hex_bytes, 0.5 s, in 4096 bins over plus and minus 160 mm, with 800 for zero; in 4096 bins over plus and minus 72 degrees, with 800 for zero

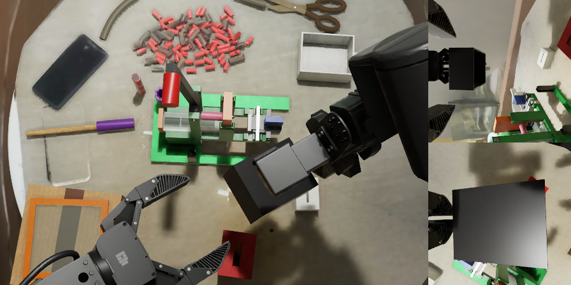R 144 793 145, -6 100 -5, -50 1 87, 10. L -4 732 65, 80 34 49, -52 0 85, 93. Camera 1005, 0 98 21, 100 0 0

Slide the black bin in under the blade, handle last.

87A84E79A7FC80E7D8FFF8017FD85F7FE8057FF0E8
